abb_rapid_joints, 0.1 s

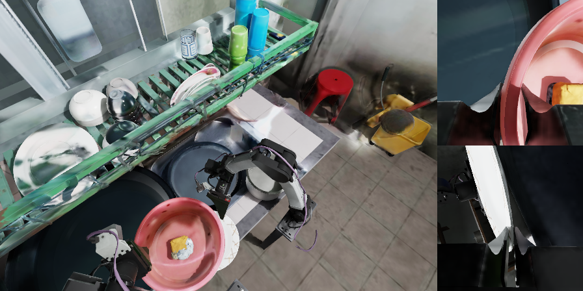R joints 17 120 65 -40 -63 -8, 235 -1 24, -30 84 -45, 19 -41 -89, 6. L joints 30 82 92 -76 44 38, 290 279 270, 60 -45 -66, -40 -88 24, 20. Camera 72 188 966, 37 -39 -84, -73 -68 0
T_ROB_R: MoveAbsJ [16.8,120.0,64.8,-40.1,-63.0,-8.1], vmax, fine, tool0;
T_ROB_R: g_MoveTo 5.6;
T_ROB_L: MoveAbsJ [30.0,82.1,91.7,-75.7,44.1,38.5], vmax, fine, tool0;
T_ROB_L: g_MoveTo 19.5;

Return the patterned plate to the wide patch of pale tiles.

T_ROB_R: MoveAbsJ [14.9,119.4,68.8,-52.4,-69.6,-14.3], vmax, fine, tool0;
T_ROB_R: g_MoveTo 0.0;
T_ROB_L: g_MoveTo 0.0;
